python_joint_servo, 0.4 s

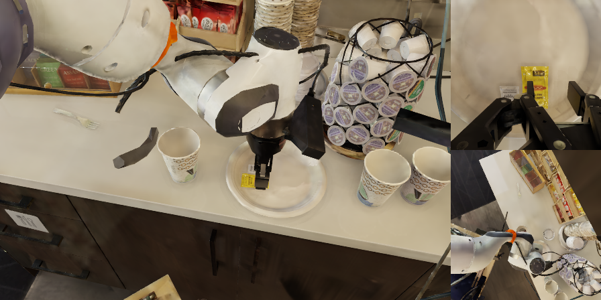R joints -49 22 -25 -122 15 142 -136, 549 159 44, 0 -1 -100, -62 -79 1, 43. Camera 252 -195 691, 32 55 -77, 86 -51 -1
arm.servo_j([-0.856, 0.387, -0.428, -2.131, 0.258, 2.474, -2.371])
arm.gripper.move(0.043)

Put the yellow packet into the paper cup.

arm.servo_j([-0.866, 0.405, -0.420, -2.107, 0.277, 2.468, -2.403])
